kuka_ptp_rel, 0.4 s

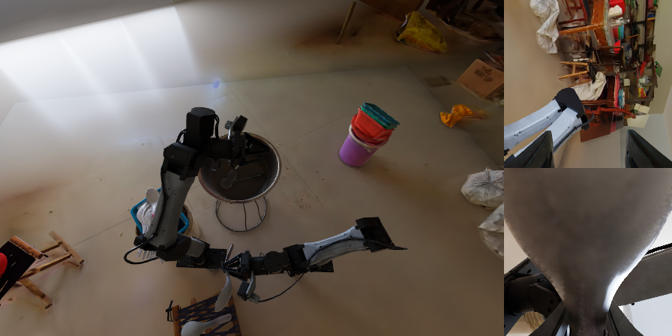R joints 105 52 19 22 10 -70, -58 97 580, -9 98 -17, 30 19 93, 23. L joints -21 82 118 -64 62 -55, 210 -11 877, 6 -97 -22, -16 -23 96, 47. Camera -133 8 1352, 52 2 -85, 3 -100 0

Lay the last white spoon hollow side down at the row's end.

R: PTP_REL {A1 5.04, A2 15.30, A3 7.10, A4 -1.98, A5 5.03, A6 9.35}
R: GRIP(0.0)
L: PTP_REL {A1 -0.17, A2 0.27, A3 0.47, A4 -0.37, A5 -0.32, A6 0.29}
L: GRIP(48.5)
